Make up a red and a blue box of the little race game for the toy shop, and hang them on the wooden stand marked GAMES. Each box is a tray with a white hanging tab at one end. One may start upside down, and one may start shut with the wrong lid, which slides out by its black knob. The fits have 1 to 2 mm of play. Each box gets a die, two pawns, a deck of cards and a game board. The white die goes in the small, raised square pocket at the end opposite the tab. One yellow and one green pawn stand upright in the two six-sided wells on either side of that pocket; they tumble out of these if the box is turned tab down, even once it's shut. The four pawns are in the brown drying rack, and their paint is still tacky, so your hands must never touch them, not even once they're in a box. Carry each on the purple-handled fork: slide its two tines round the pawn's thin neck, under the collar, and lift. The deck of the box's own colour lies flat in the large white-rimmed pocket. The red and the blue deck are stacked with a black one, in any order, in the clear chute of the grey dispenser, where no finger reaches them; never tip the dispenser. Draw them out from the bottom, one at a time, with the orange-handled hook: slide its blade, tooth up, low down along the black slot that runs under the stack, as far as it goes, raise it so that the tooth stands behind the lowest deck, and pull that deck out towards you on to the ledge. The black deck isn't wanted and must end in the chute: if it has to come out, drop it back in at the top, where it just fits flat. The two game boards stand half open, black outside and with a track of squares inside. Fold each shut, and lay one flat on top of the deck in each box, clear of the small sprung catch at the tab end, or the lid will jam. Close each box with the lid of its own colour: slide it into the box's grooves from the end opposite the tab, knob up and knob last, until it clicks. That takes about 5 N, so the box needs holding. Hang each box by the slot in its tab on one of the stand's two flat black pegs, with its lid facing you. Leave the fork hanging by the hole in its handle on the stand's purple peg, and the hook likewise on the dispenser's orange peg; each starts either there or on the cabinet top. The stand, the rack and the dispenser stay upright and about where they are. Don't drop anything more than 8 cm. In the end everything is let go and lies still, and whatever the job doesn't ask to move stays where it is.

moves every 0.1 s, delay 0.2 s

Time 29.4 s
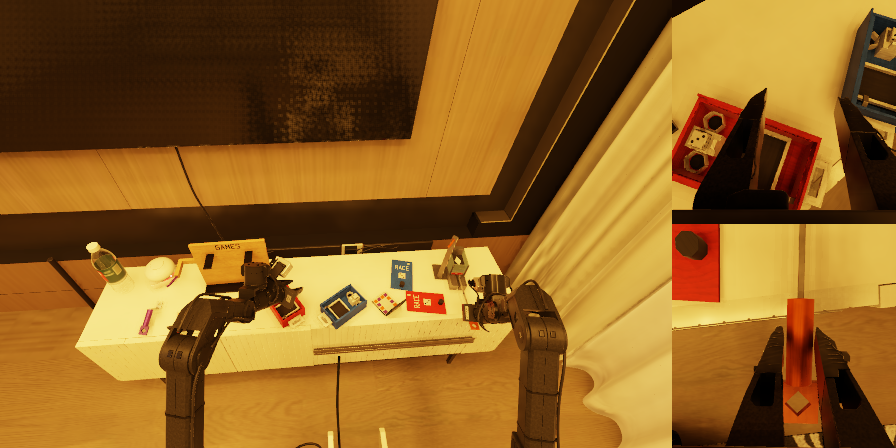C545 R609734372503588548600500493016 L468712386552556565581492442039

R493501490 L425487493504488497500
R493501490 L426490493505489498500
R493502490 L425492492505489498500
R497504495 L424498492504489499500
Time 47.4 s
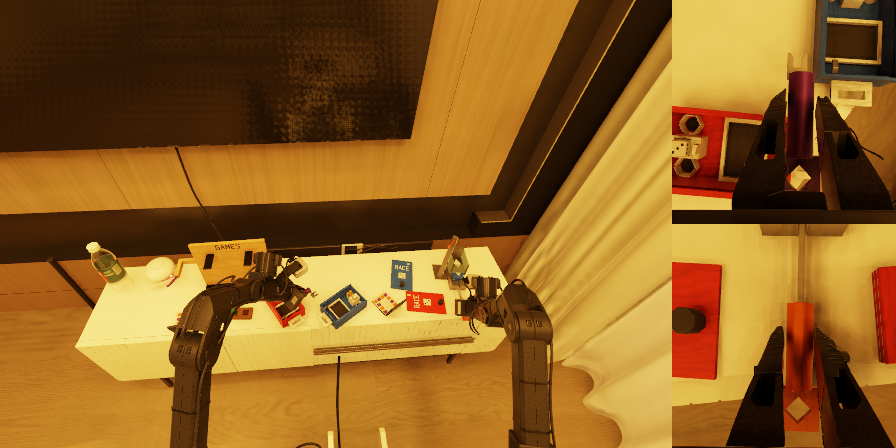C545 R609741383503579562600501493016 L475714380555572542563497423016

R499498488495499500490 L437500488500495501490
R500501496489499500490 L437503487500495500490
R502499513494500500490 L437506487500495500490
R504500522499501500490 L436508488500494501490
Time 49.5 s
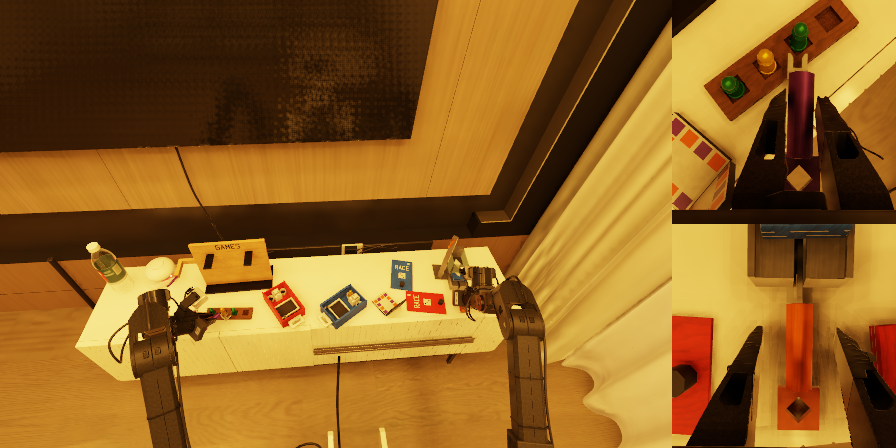C545 R610741393504581559600500493040 L409729369547570554577499436016

R505468519510500498522 L506501507
R505482514508501499522 L507501507
R504492508504501499513 L505501505
R503498502 L502500502
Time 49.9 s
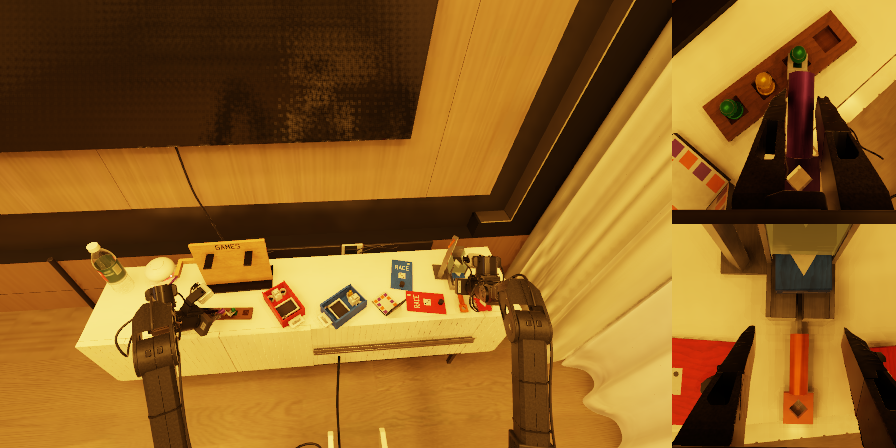C545 R610728398504574567600500494055 L412729372547570554576499436016

hold
hold
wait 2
R500509489498500500478 L500495499501500501490
R498518478495499501478 L500489498502500501490
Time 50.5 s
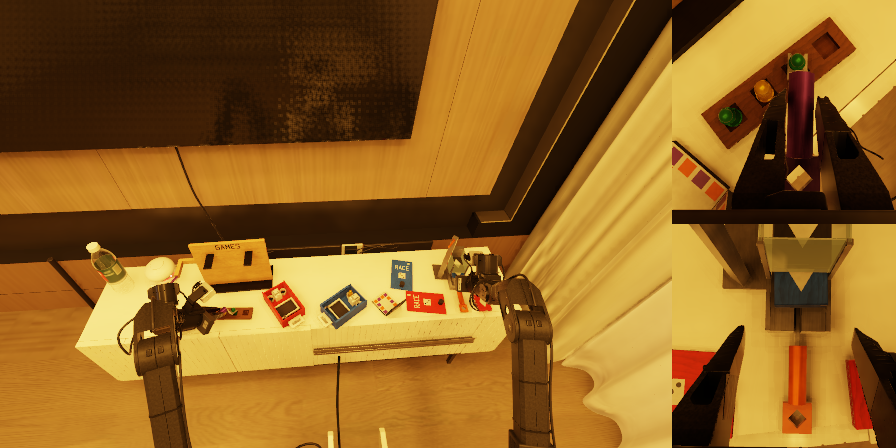C545 R610727400504572569600500493062 L413729373547570554576499435016

R498527469492499501488 L500482499503501501490
R499530468492499501500 L501478500503501501490
R500525487496500501500 L500473499
R501521504 L500466500
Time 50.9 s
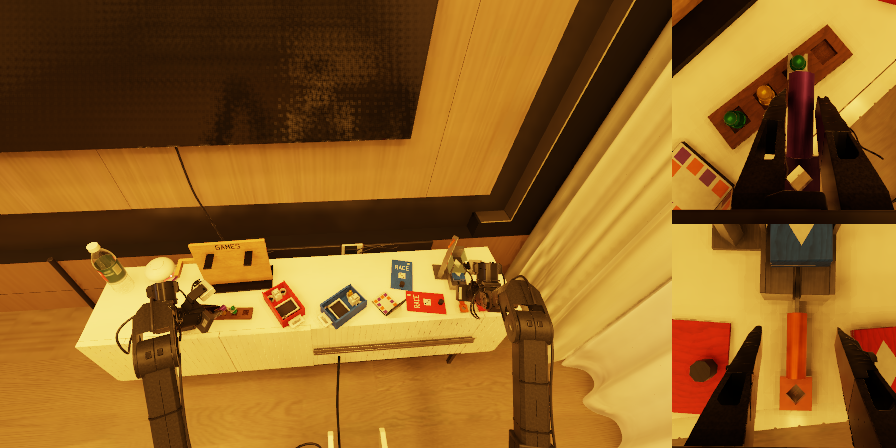C545 R610733392504577564600500494041 L413725372546569556576501435016

R501518511 L518471502
R500516510499500500500 L536480504501502500490
R500511504 L553488503500505499490
R499505501 L557492501499504499490
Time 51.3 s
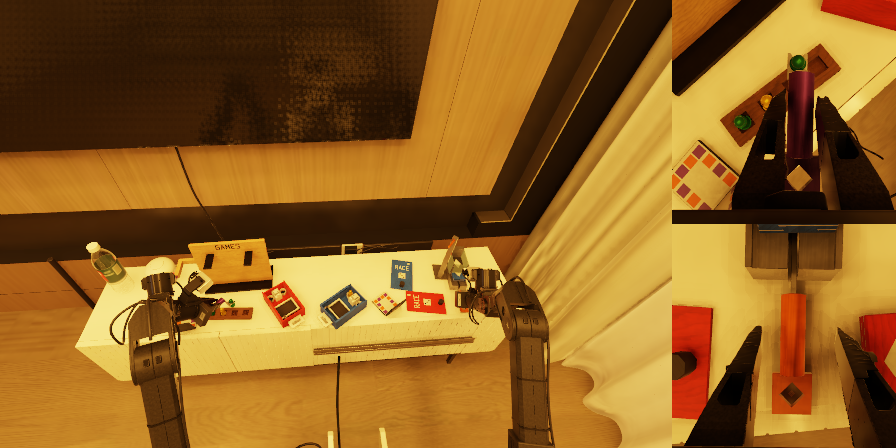C545 R611741392504578562600500494041 L416715373545569557576503435016

R498502500500500500460 L559491502500504499490
R498500501500500500460 L559489504501505499490
R498500500500500500474 L558492503501505499490
R499500500500500500486 L558495502500505499490
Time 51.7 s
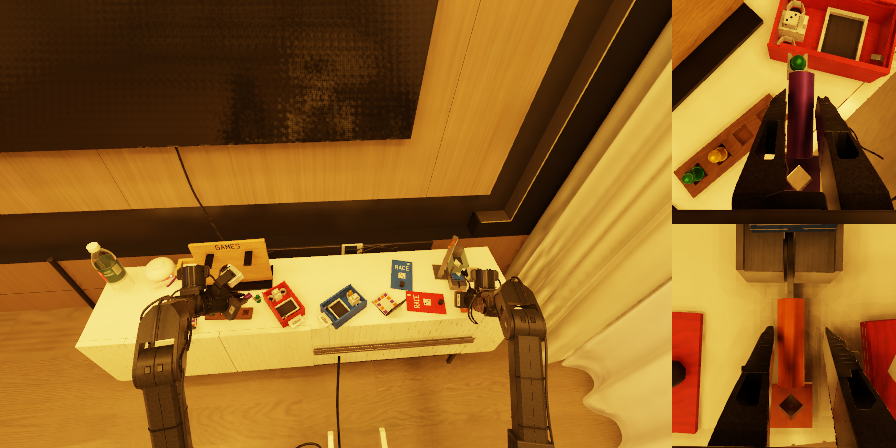C545 R611743393504579561600500493022 L437712375548570554574501432016

R498499495500500500486 L559495501499505499490
R497497490501500500486 L559495501499504499490
R498495487 L559498501499504499490
R499493486499501500490 L560498502500505499490
